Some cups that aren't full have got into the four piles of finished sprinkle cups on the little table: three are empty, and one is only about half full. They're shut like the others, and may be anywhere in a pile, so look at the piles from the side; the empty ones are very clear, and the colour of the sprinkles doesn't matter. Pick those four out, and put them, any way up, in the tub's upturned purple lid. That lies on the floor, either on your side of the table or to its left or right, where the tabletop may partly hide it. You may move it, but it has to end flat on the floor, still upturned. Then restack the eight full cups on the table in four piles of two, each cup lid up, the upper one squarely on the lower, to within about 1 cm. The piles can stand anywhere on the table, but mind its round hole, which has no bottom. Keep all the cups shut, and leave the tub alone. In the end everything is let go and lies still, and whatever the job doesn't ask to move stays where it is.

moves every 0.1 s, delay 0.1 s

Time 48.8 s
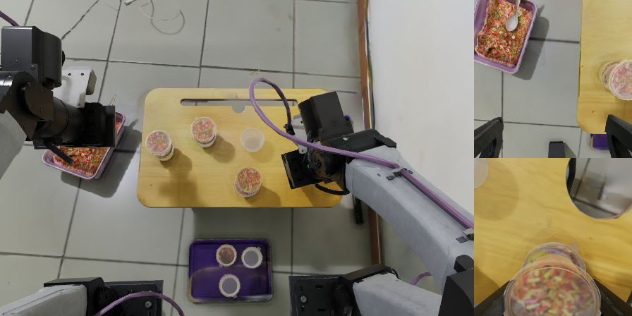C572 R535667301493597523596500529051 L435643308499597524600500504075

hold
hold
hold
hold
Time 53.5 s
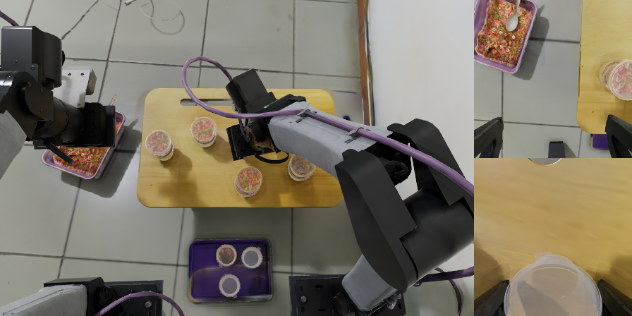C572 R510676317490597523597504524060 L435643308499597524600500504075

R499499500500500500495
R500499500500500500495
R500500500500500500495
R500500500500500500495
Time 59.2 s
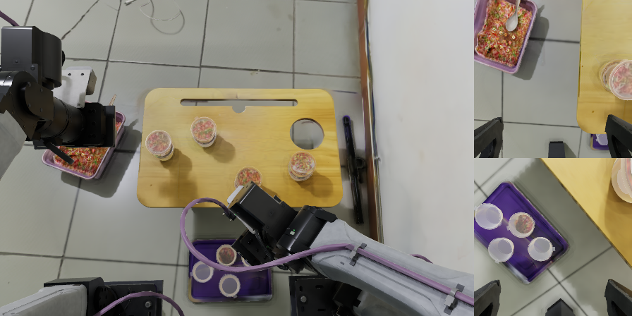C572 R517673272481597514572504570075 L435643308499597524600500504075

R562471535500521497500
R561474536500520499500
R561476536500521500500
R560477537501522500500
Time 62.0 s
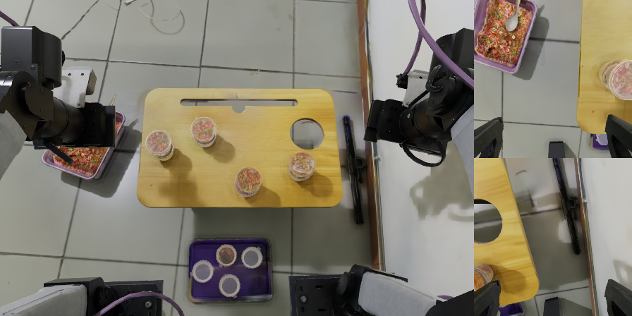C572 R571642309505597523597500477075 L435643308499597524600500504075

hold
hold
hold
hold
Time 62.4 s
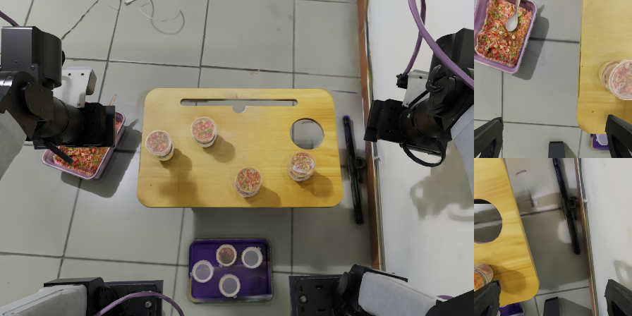C572 R571642309505597523597500477075 L435643308499597524600500504075

hold
hold
hold
hold
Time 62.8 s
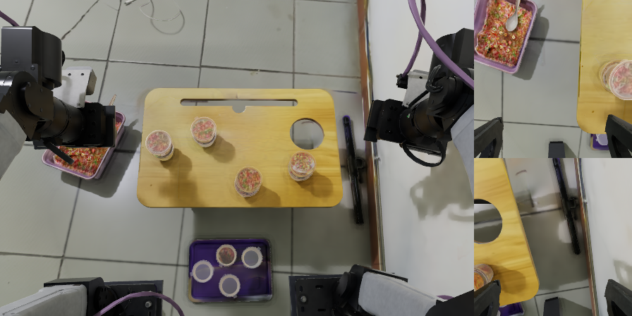C572 R571642309505597524597500477075 L435643308499597524600500504075

hold
hold
hold
hold
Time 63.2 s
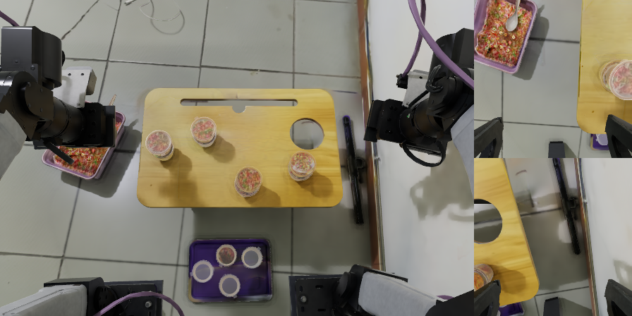C572 R571642309505597524597500477075 L435643308499597524600500504075

done
